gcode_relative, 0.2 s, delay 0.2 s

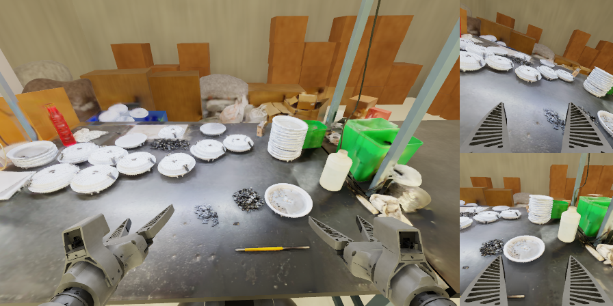R 208 -259 158, 92 1 -39, 1 -100 0, 119. L 217 247 171, 93 -3 -36, 9 -94 32, 119. Base. Camera -119 25 586, 84 0 -54, 0 -100 -1

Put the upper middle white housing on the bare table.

M100 (base) 10.3 0.0 0.0
